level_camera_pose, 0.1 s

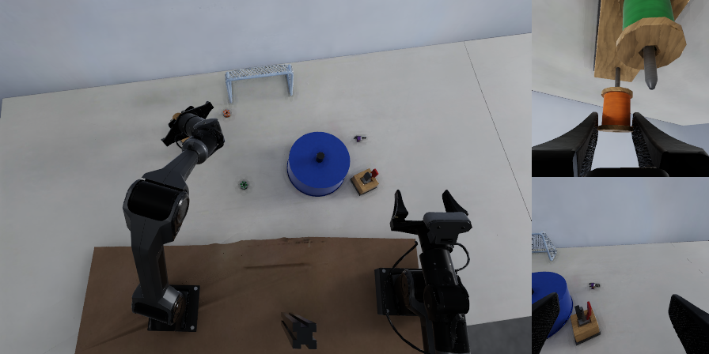R 341 779 221, 1 27 96, 100 1 -1, 100. L -252 909 487, -51 67 54, -72 2 -69, 32. Camera 991, -1 95 33, 100 1 0
R585695305501527596600501499100 L437727372449567554428502431032

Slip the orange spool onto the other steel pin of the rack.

L437729372449567554428502431030
